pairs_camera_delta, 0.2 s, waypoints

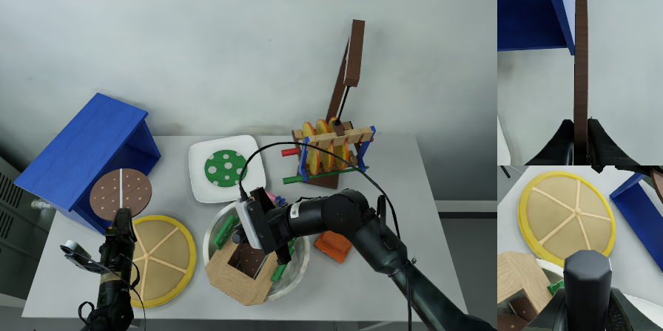R -10 131 649, -73 28 62, -36 -93 1, 20. L -282 112 755, -9 -83 56, 5 -56 -83, 6. Camera 944, -2 -51 -86

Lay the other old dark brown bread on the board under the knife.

R: position x=+0 y=+0 z=+0 grip=-20 | L: position x=+36 y=+14 z=-1 rotation rx=-1.6 ry=+2.8 rz=+6.7 grip=-6
